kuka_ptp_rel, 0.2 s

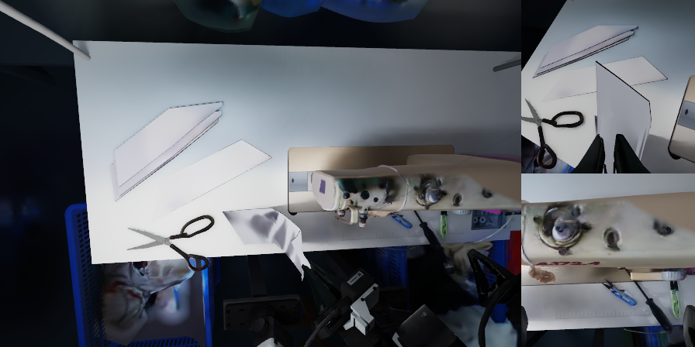R joints -13 76 99 -84 -5 -10, 270 -206 328, 49 -2 -87, -3 -100 1, 98. L joints -47 75 74 -85 -54 -62, 242 99 269, 61 52 -59, 41 -85 -32, 9. Camera 460 229 695, -11 -11 -99, -2 -99 11

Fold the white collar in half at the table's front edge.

L: PTP_REL {A1 -2.86, A2 3.26, A3 -0.63, A4 1.92, A5 2.13, A6 -3.89}
L: GRIP(0.0)
